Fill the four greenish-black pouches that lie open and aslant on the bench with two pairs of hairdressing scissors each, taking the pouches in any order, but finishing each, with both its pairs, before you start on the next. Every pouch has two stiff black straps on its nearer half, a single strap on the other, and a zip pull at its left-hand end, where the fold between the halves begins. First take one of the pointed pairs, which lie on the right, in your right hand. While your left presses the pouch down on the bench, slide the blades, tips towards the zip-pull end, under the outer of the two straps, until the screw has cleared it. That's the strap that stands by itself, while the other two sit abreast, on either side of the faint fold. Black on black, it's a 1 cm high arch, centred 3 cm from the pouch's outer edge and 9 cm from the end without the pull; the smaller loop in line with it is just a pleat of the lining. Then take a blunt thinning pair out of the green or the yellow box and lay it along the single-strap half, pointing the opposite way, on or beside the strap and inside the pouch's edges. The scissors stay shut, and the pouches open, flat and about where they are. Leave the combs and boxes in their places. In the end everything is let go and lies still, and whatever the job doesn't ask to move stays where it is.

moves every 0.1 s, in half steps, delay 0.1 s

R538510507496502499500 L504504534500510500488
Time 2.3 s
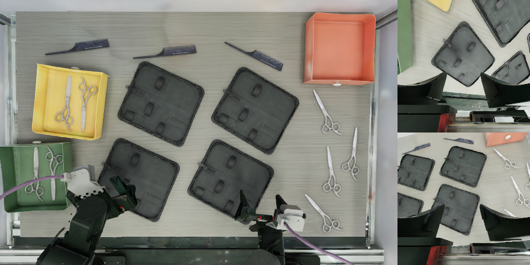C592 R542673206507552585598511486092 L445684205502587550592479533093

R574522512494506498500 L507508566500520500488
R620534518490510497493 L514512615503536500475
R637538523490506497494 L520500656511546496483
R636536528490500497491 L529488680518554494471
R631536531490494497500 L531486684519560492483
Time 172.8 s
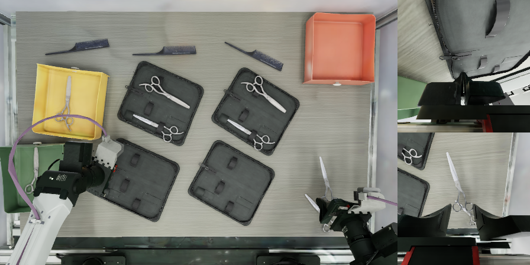C592 R590684197499579561600503498056 L430706203520598492590478462000

R381490468503476490490 L497522498
R387488472506480489490 L497524498
R389486477509484489490 L495528496
R391484481512488491490 L495524496
R390484485513490493490 L495524493
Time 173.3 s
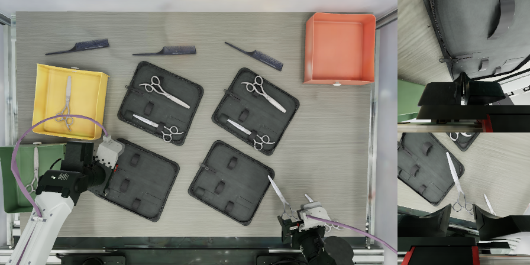C592 R561685186484582555596501527056 L430708203520598492590479462000

R389480492515494494490 L497524495
R386478497518498496490 L497524495
R378474504520500500490 L495522493
R367462510525498504490 L495522493
R351448518529498512490 L497524495
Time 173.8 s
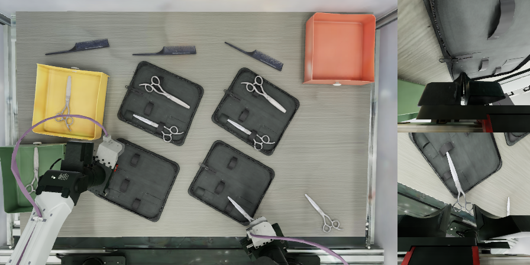C592 R542689175482587546588494546056 L430708203520598492590479462000

R337444520531494519490 L497524495
R327446517530492523490 L495524493
R321448512527488527490 L495524493
R313448506525486527490 L495522493
R308450502522484527490 L497522495
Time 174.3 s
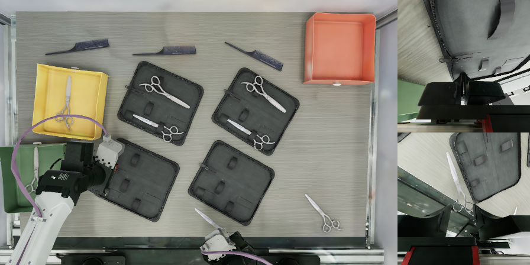C592 R516689169479587545579488560056 L430708203520598492590479462000

R316458501520484526490 L497524495
R327466504519484528490 L495522493
R362488521516492525490 L497522495
R386504535516496522490 L497524495
R412508541512500520490 L495524493
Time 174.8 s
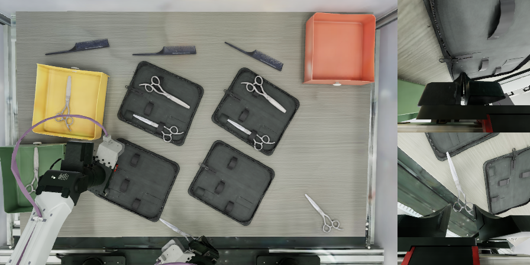C592 R496692166475587543572488568056 L430708203520598492590479462000

R423506536511500519490 L495524493
R430496534507500521490 L495522493
R433494531505500519490 L497522495
R435484528507500521490 L497522495
R436476526508500522490 L495524493
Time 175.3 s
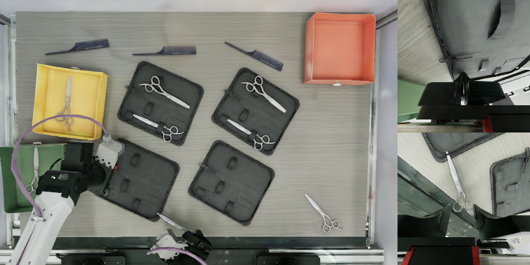C592 R493699167478589541572487568056 L430708203520598492590479462000

R442472523510500523490 L495524493
R443470524511500521490 L497522495
R443470524511500521490 L495522493
R445470525511500521490 L495524493
R449472523510500520490 L495524493
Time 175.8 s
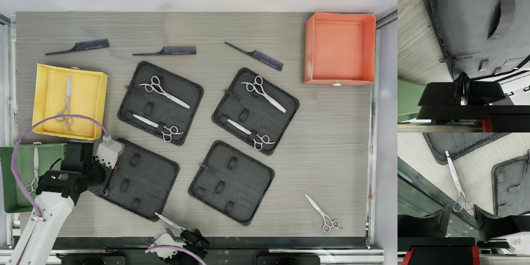C592 R491699167476588541572488568056 L430708203520598492590479462000

R461478520509500517490 L497522495
R475486516507500511490 L495522493
R487492510506500505490 L495522493
R497496508 L495524493
R501498506 L497522495
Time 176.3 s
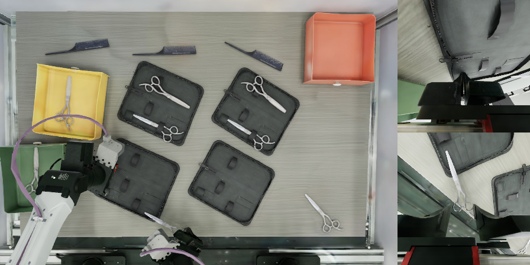C592 R486696170469585543572492569056 L430708203520598492590479462000

L497522495
R503502500 L497524495
R504502498 L495522493
R504502498 L497522495
R504502498 L497524495
R504502498 L497524495
R502502497 L497522495
R504502498 L495522493
R504502498 L495524493
R504502498 L495524493
R504502498 L497522495
L497522495
R504502498 L495522493
R498508499491504493505 L495524493
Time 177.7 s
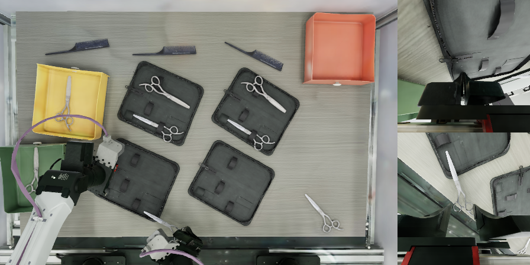C592 R486696170469584544572491568056 L430708203520598492590479462000

R496514499484506485500 L497522495
R490518500478508480500 L495524493
R488518496470510479500 L495524493
R496514489474508485500 L495522493
R504510485479506488500 L497522495
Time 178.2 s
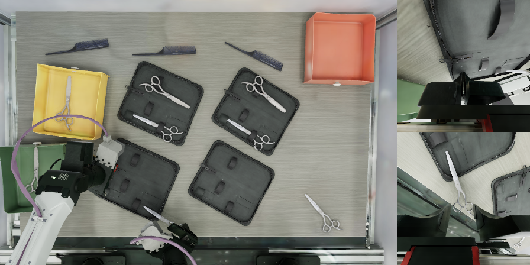C592 R483698172480590538574489566056 L430708203520598492590479462000

R509506482485502493500 L495524493
R506504482490502497500 L495524493
R503502487491502498500 L497522495
R503504487491500498500 L497522495
R497506490491500498500 L495524493
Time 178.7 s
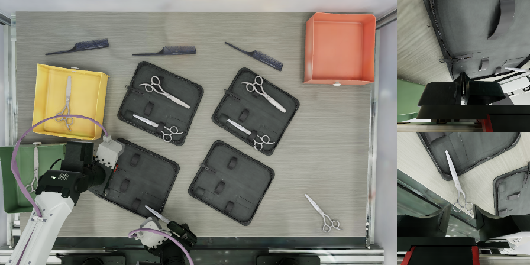C592 R484698171482592535575489565056 L430708203520598492590479462000

R494508495494500498500 L495522493
R486510502 L497522495
R481512505 L497522495
R477512510 L497522495
R475510513 L497522495
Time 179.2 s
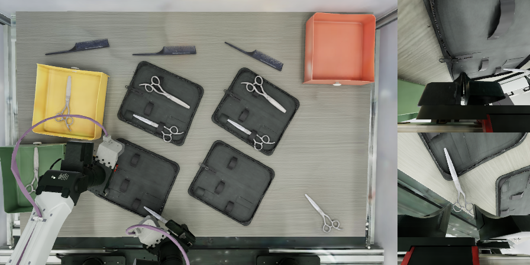C592 R482700171485593533575489565056 L430708203520598492590479462000

R472508516 L495522493
R469508517503498505500 L497522495
R464508520505498507500 L497522495
R460508522507498511500 L495522493
R449510529510498513500 L495524493
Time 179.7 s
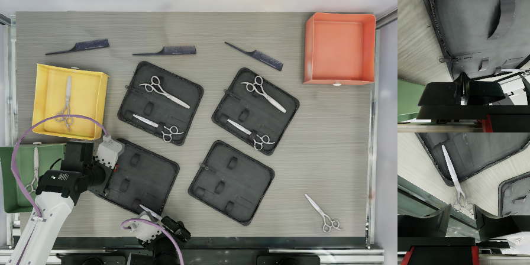C592 R479702173485594532575490565056 L430708203520598492590479462000

R443510534512496514500 L497522495
R440508537515496514500 L497522495
R440504537515496514500 L495524493
R455498531514496511500 L495522493
R468494528513496510500 L495524493
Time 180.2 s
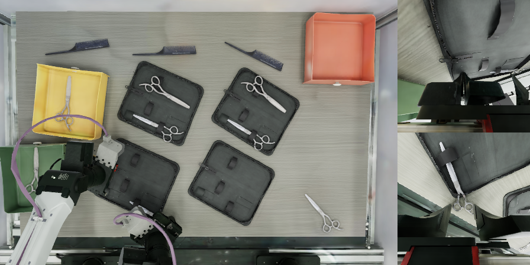C592 R471706175481592534575492565056 L430708203520598492590479462000

R479492524512498507500 L497524495
R483492522512498507500 L497522495
R484492520511498506500 L495522493
R484492520511498506500 L495524493
R484492518509498505500 L497522495
